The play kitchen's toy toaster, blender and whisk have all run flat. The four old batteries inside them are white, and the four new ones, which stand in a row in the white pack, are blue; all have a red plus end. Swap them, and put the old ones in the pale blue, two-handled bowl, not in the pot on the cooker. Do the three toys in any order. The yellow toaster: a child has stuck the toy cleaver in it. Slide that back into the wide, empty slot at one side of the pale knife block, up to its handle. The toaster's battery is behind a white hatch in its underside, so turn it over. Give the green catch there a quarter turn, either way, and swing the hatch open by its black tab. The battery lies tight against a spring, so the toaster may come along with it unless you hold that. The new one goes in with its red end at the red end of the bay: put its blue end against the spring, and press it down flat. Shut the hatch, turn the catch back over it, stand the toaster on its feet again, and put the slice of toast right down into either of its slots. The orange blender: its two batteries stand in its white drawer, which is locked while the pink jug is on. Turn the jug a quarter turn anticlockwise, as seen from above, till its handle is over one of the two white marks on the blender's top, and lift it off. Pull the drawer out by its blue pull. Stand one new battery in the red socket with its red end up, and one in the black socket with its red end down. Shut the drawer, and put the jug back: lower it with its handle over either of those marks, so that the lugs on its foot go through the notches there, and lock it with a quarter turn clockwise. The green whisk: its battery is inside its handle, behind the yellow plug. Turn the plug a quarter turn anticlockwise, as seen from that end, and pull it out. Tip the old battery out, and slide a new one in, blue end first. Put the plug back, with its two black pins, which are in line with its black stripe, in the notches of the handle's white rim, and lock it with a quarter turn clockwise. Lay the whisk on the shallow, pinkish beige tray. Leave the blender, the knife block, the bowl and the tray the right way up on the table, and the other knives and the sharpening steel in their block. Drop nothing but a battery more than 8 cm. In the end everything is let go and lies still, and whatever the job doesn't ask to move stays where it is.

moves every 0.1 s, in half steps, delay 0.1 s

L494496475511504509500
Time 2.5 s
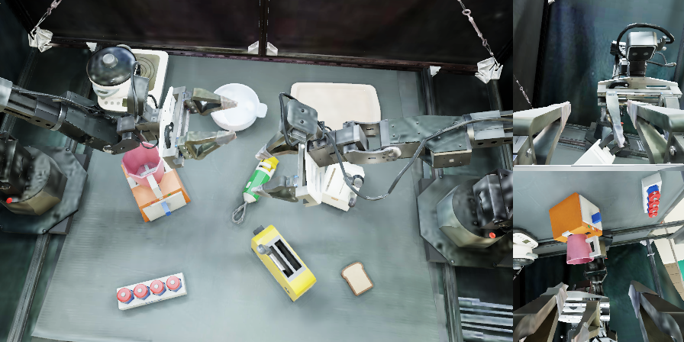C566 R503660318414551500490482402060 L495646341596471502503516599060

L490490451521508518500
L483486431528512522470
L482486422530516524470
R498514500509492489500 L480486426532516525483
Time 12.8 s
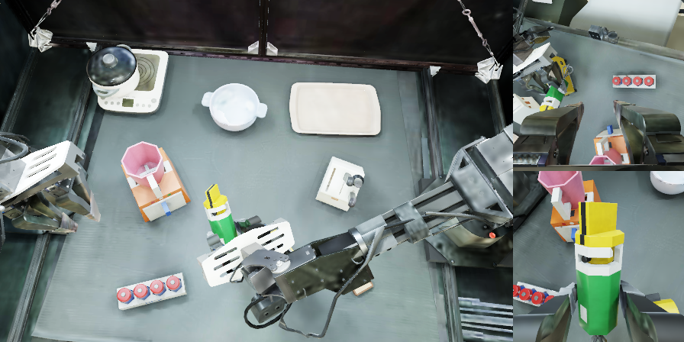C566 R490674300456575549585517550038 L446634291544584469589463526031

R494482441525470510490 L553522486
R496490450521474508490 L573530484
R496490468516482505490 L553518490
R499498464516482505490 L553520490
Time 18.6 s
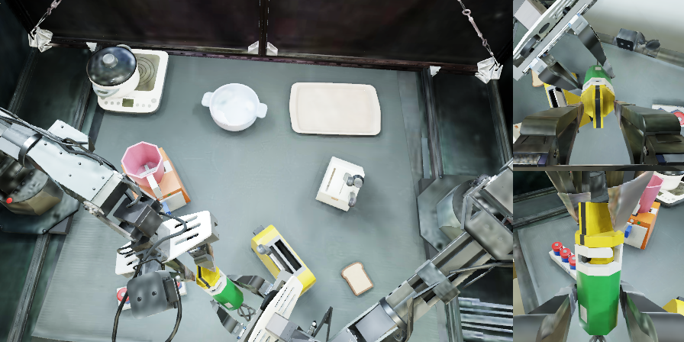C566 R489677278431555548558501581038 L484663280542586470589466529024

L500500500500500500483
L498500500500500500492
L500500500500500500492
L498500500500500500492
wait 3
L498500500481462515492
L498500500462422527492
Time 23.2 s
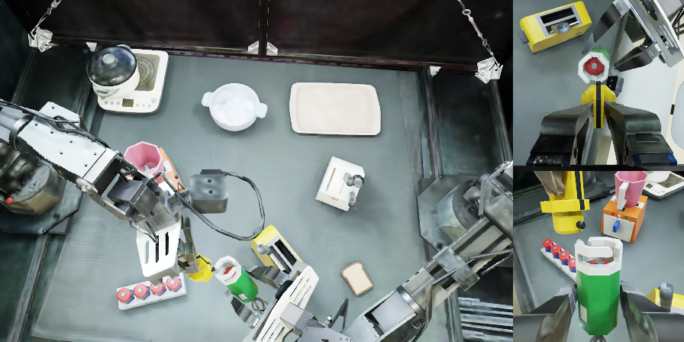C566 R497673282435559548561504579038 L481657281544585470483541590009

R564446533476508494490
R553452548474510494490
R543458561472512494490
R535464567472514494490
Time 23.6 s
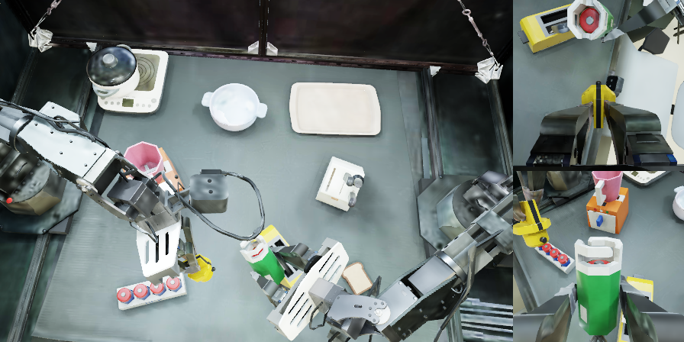C566 R507665288440567543566511575038 L481657281544585470483541590009

R523478570472514494490
R512490573472514494490
R506496575472514494490
R498502576472516496490
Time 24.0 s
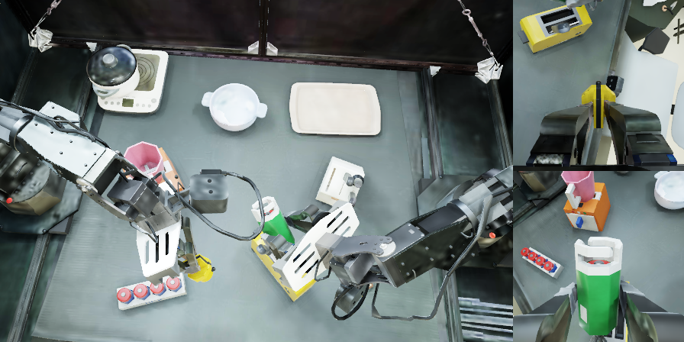C566 R511662302446576537573519566038 L480658281544585470483541590009

R490508575474516498490
R486512575474516498490
R480518573474516498490 L496492504498494504492
R477522570474516500490 L491486511496488506492
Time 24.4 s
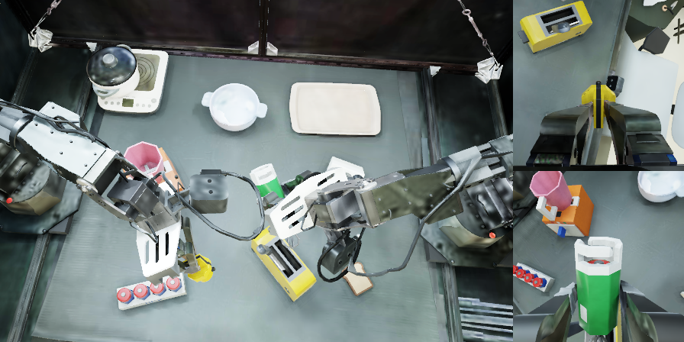C566 R510664316452582531580525555038 L480658282543585470483541590009

R471522568474516500490 L489478515495484508492
R465526566472516502490 L497494516497480512492
R461526565474518502490 L503514514499478514492
R461526565474518504490 L509528515499476516492
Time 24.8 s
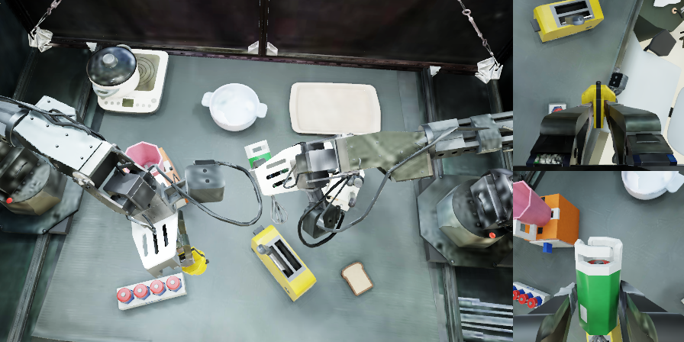C566 R506670331457587524586531541038 L478658285540588473470540586009

R459526563473518506490 L509536517501474516492
R461528565473518506490 L505540518501474518492
R459526565473518508490 L500540520501474518492
R469516540481512507490 L501530514501482512492
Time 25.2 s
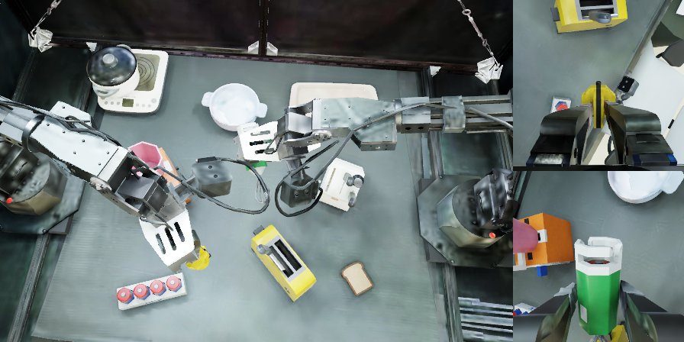C566 R501676343459590516589536527038 L479664288535591478453537580009

R471516540481512507490 L503530514501482510492
R466520546479512508490 L503532514501480512492
R463526563475518508490 L503536518501476514492
R472514548483514509490 L503526514501484510492
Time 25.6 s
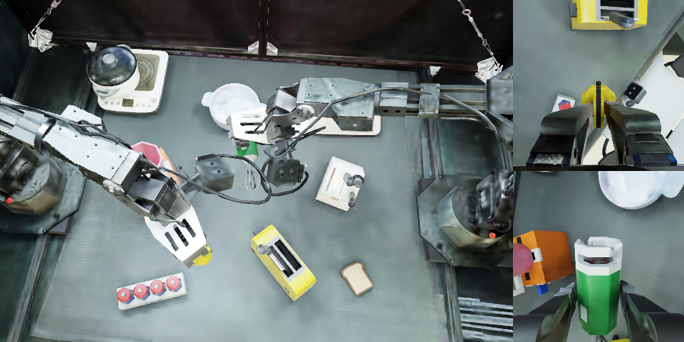C566 R498682352459591509590539517038 L479668290531593482441534574009

R472514546483514509490 L501526512499482510492
R466520546479514510490 L503530514499478510492
R465528562475518510490 L503536518501474512492
R474512550483514511490 L501526512501484510492
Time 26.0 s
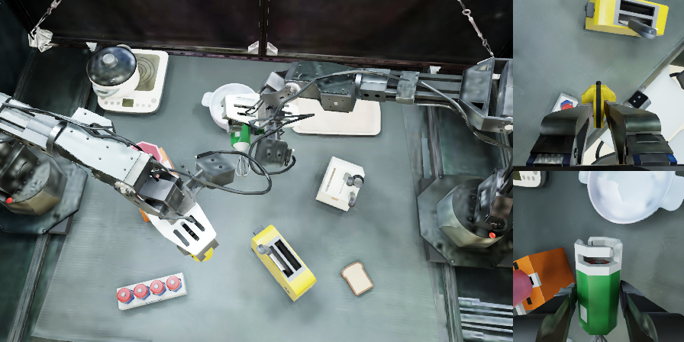C566 R496687359458591504591541507038 L479671292529595485433531567009

R474514550483514511490 L501530512501484510492
R468518550481514513490 L501538514501478512492
R467528562477518512490 L501546516501474514492
R476512550483514511490 L501532512501482510492
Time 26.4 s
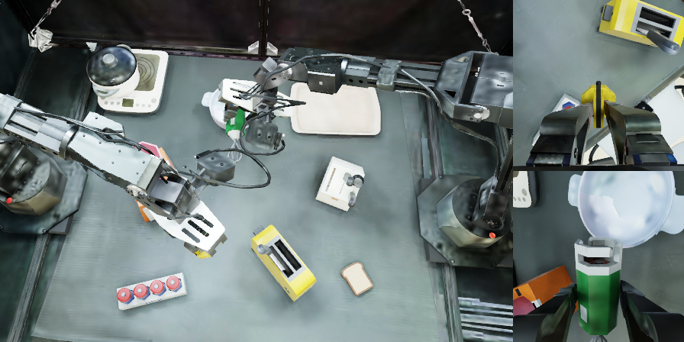C566 R493692368456590498590544496038 L480676294525596488423527558009

R482498527491508509490 L501542514503478514492
R484488503495504508490 L498556520503468518492
R482486495497502508490 L498568524502462520492
R482486495498500506490 L496570528502460520492
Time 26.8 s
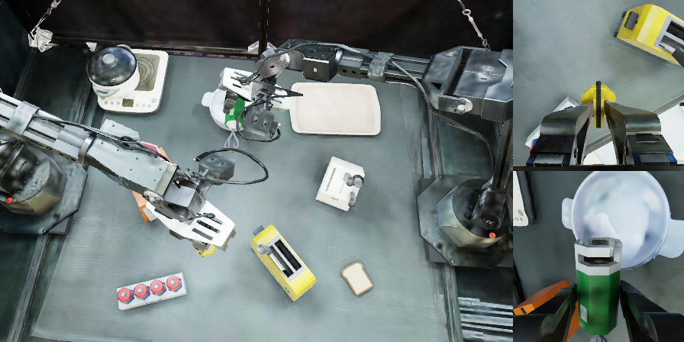C566 R493695373454589497589545490038 L480685297517598492411519543009

R482484495498502506490 L494570526504460520492
R486488495 L494570524504458520492
R492494495 L494568520504460520492
R494496496 L493562517502462520492
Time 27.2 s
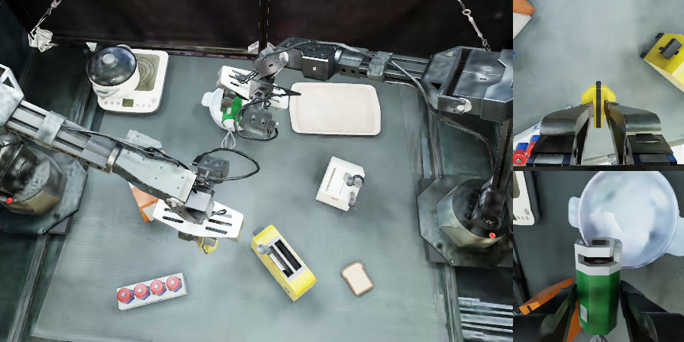C566 R491694373453588496588547489038 L480696301507600497402507519009

R498496500 L493544512503474514492
L494538506501484508492
L494534500502492504492
L496534500
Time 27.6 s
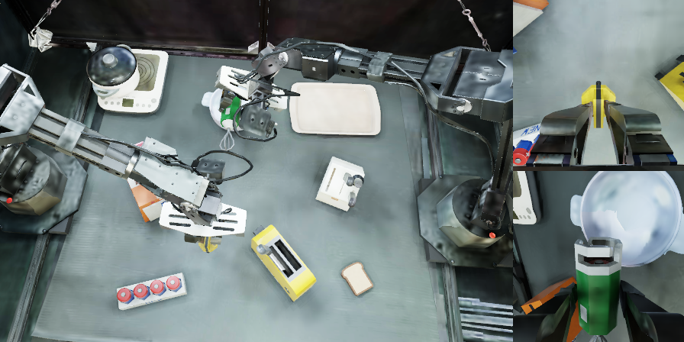C566 R491693373452588496588547489038 L480703302502600498400502508009

L496530500
L494526502
L494524502500496504492
L496522502
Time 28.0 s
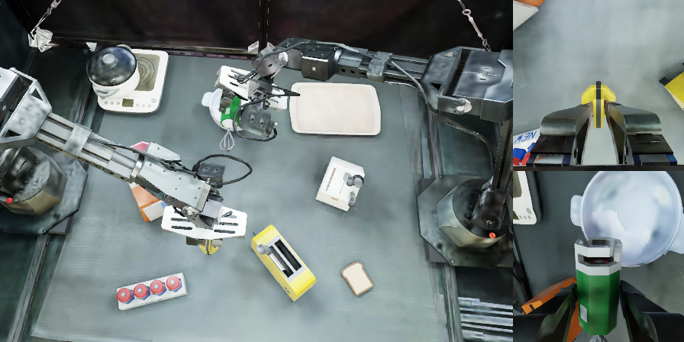C566 R491693373452588496587547489038 L480707302502600498400502507009

L496522502
L494520500
L494514500
L494508500
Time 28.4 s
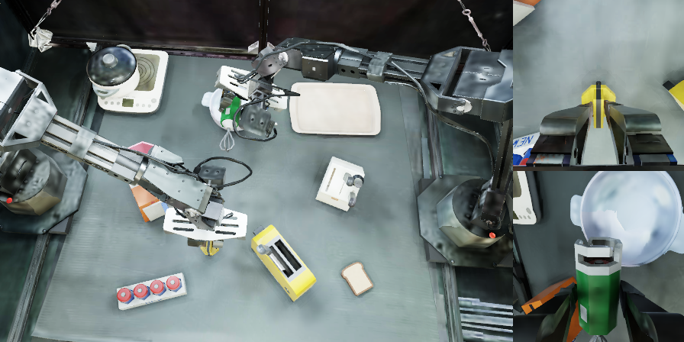C566 R491693373452588496588547489038 L480709302501600498400502507009

L496506502
L494506500
L496504502
L496502500
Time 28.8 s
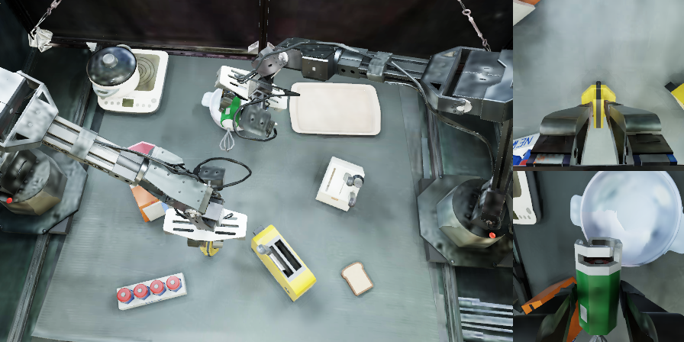C566 R491693373452588496588547489038 L479710302501600498400501506009

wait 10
L502506500
L502512500
L502514500502500500492
L502514498
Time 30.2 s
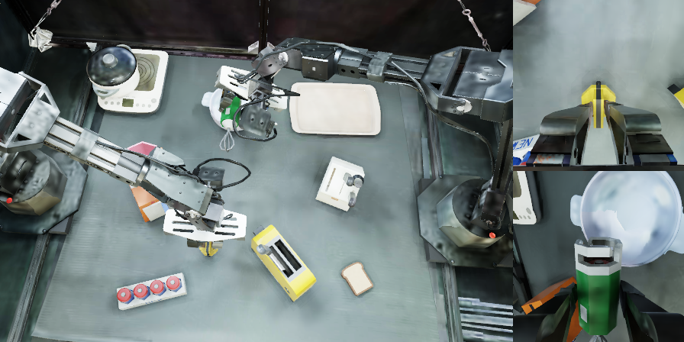C566 R491693373452588496588547489038 L479711302500600498400500505010

L500516500
L500516500
L500500500
hold
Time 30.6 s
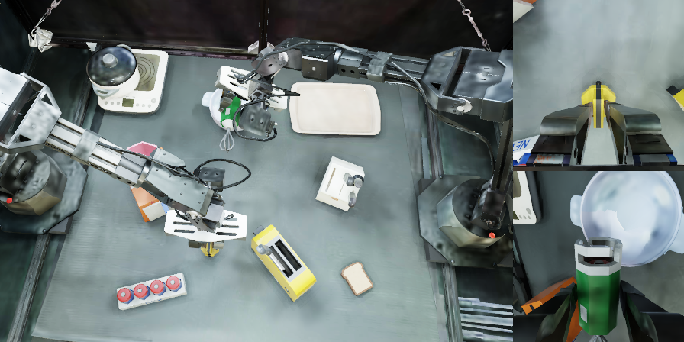C566 R491693373452588496588547489038 L480711302501600498400501505010

L500500500
L500498500
hold
L502496498
L504496498
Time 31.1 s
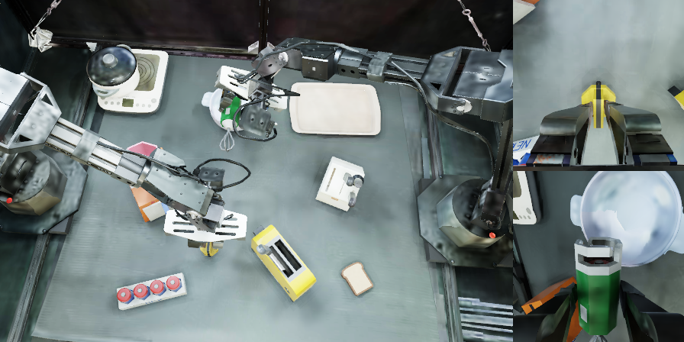C566 R491693373452588496588547489038 L479711303500600498400500505010

L504496500
L504496498498500498522
L506494498498500498522
L506494498500500498516
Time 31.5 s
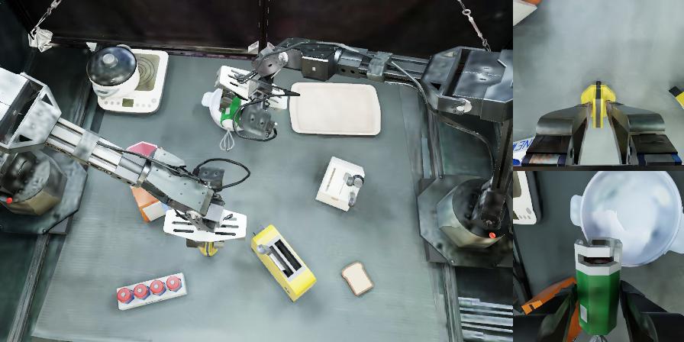C566 R491693373452588496588547489038 L479711303500600498400500505021

L504494496
R500500500486498501490 L508464497498500496500
R500498500470498504490 L510436495498500494500
R500498504474500502490 L510444497498500494500
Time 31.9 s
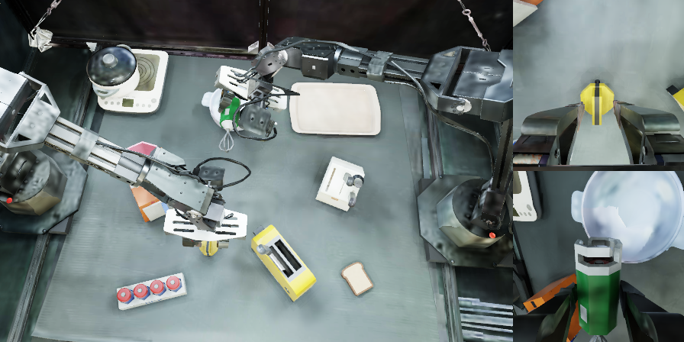C566 R490692371452587489587547487038 L480707302501600498400501505030

R503502510472502502490 L501452492498510496500
R500502504466500501490 L489456483500518498500
R500500502458500503490 L472462474502528500512
R501498508456500503490 L457472465502536500512
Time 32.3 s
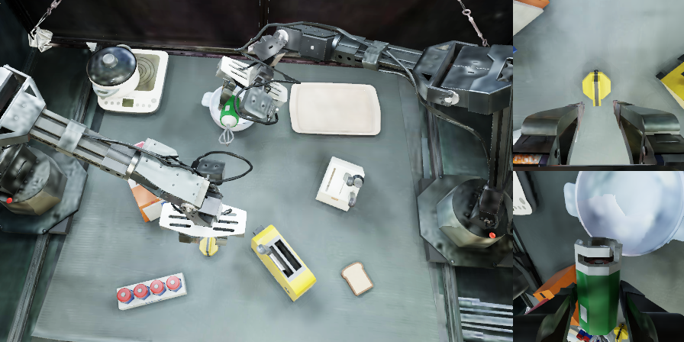C566 R490692372451583476587545478038 L479701301501600498401502511032

R501498510456500503490 L449480460502538500507
R501498510454500504490 L449486462502536502500
R499498508454500504490 L449488462502536502500
R501498510454500504490 L447490462502536502500
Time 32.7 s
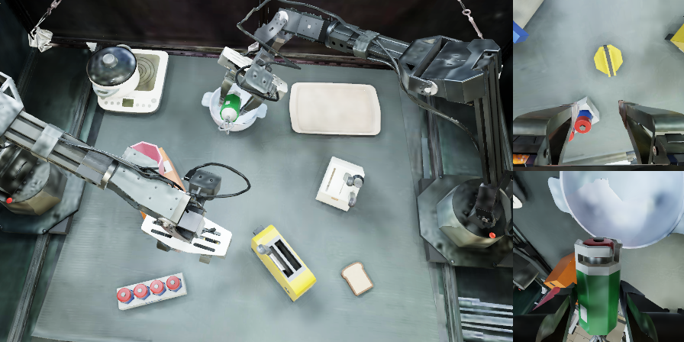C566 R490692372449574455586539467038 L472697294502600498405502532041

R501498510454500504490 L447492462502538502500
R503498514454500502490 L447494462502538502500
R503500512454500502490 L447498464502538500500
R503498514454500504490 L447498464500538500500
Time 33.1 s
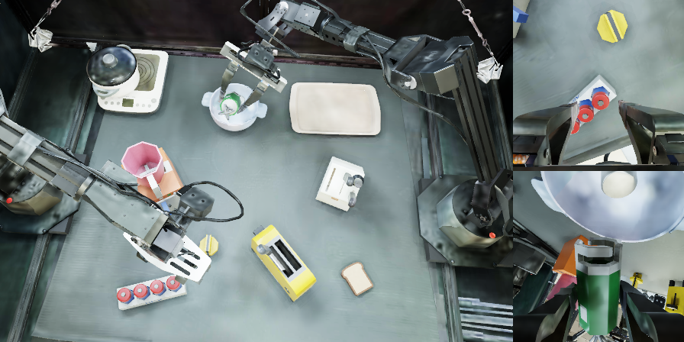C566 R490691374448556436585529456038 L463695287501600499416502555041

R503498510470500504490 L452506470500538500500
R504498506484500503490 L460514477502536500500
R500498502494500502490 L473526486502522500500
L484530495502512500500
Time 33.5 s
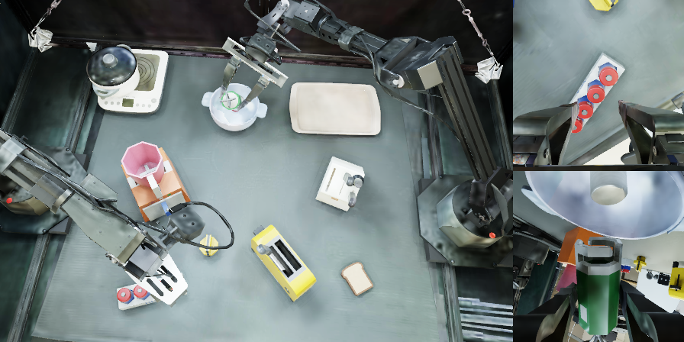C566 R491691375447547430585525453038 L457695282501600498428502569041

L492532501
L494530504
L494530504
L492530503
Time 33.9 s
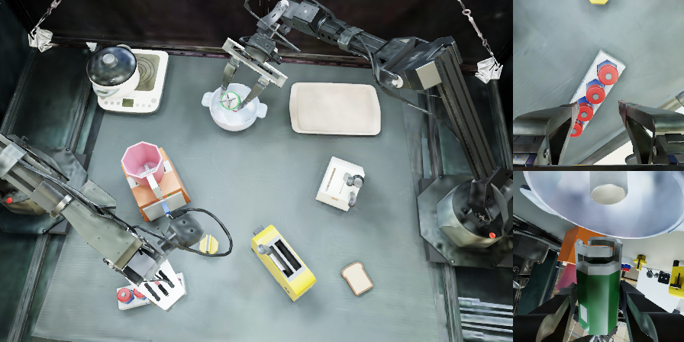C566 R491691375447546429585524453038 L456699281502600498429503571041

L492530503
L492530505
L492522503
L492516503
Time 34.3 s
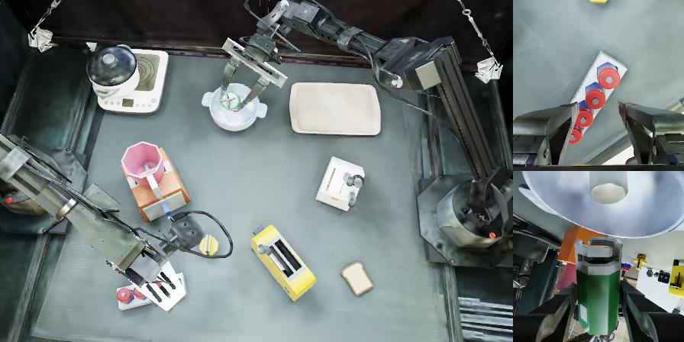C566 R491691375447546429585524453038 L457702281503600498430503571041

L492512505
L492512503
L492512503
L494508504
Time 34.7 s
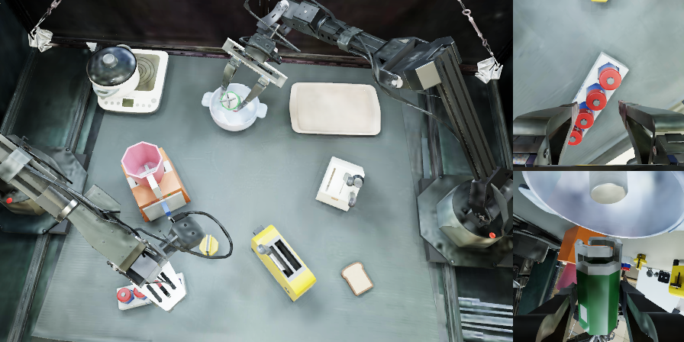C566 R491691375447546429585524453038 L456703282502600499430502571041

L496506502
L496504500
L500500500
hold
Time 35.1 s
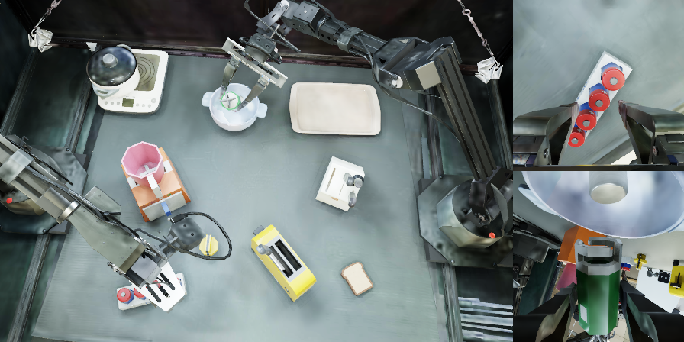C566 R491691375447546429585524453038 L455703282501600499430501572041

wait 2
L500510500
L498518500
L498522500
L496520500
L496518498500498502500
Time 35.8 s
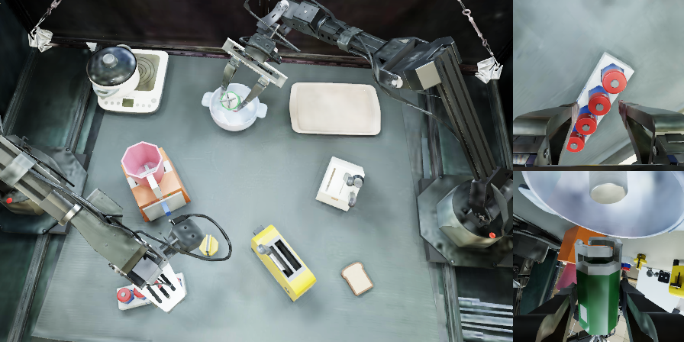C566 R491691375447546429585524453038 L455706282501600499430502572041

L498518500
L496518498
L496514500
L498508498
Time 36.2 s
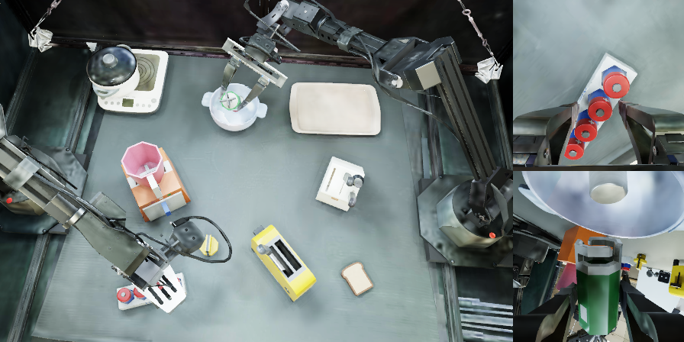C566 R491691375447546429585524453038 L455709282501600499430501572041

hold
hold
hold
hold
L498500500498498500460
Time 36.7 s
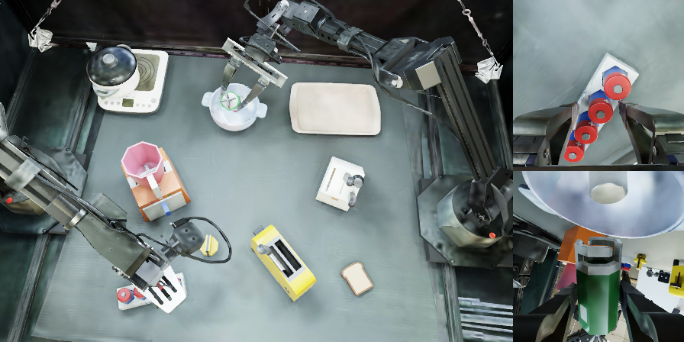C566 R491691375447546429585524453038 L455710282501600499430501572041

L498502500498498500460
L498500500500500500473
L500498500500500500476
L500500500500500500476
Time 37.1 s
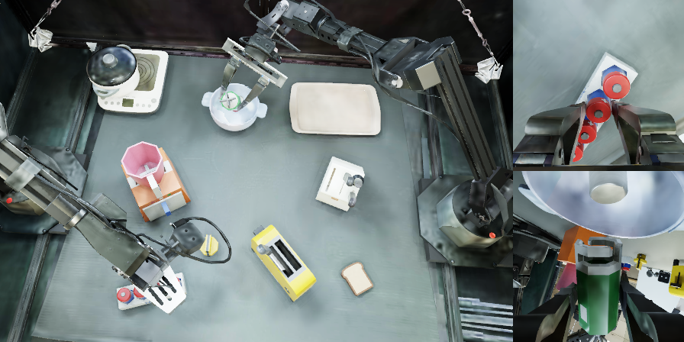C566 R491691375447546429585524453038 L455710282501600499430501571026

L500500500500500500476
R499472490502498500490
R495442482504498502490
R494420473504496504490
R491410465516494505490
R491418461526492502490
